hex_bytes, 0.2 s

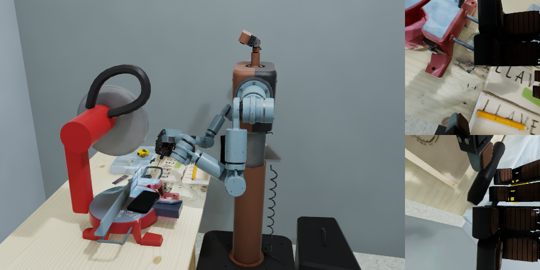R -224 807 1912, -40 90 14, 91 41 -5, 15, tips -73 -79 103, -73 -108 109, -46 -108 101, -14 -82 62, 6 -92 53. L -108 713 1619, 3 97 -26, -65 22 73, 122, tips -79 55 119, -107 191 103, -83 204 99, -12 82 61, 8 91 53. Camera 850, 0 34 94, 100 0 0

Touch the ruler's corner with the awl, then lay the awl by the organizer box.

7FD802816800800800FFF80080080080080080080080080080080080080080080080080080080080080029F800800800800800800800800800800800800800800800
